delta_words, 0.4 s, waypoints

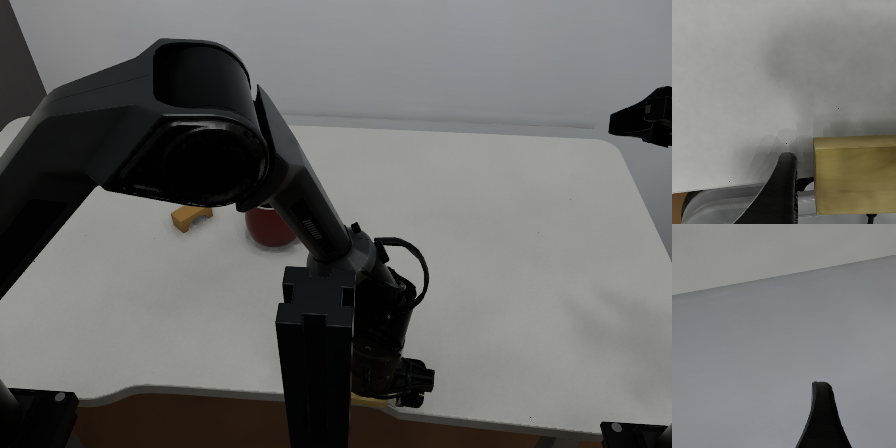R 320 352 506, -43 58 69, -90 -37 -25, 47. L 38 637 363, 1 98 21, 99 2 -16, 77. Camera 653, 0 70 72, 100 0 0

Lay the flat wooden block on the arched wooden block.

R right 0 tipaway 0 open 1 L away 1 tipaway 0 close 40
